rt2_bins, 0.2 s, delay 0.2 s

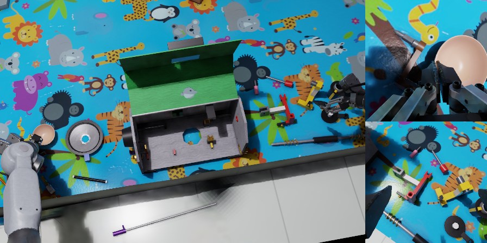R 555 -449 458, 56 32 -77, 51 -86 1, 100. L 614 512 260, 45 8 -89, 75 -57 33, 2. Camera 105 84 1605, 35 -6 -93, -17 -99 0

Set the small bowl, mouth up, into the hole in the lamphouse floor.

0 128 128 128 128 128 128 0 111 129 133 129 130 126 255
